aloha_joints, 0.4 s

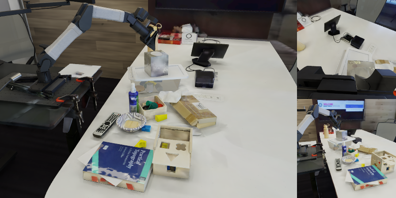R joints 42 143 129 -28 7 6, 485 410 263, 63 40 -67, 54 -84 -1, 57. Camera 704 -1005 726, -14 85 -50, 99 16 0
[0.725, 2.498, 2.253, -0.488, 0.115, 0.111, 0.77]

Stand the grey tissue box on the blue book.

[0.727, 2.553, 2.258, -0.463, 0.142, 0.124, 0.77]
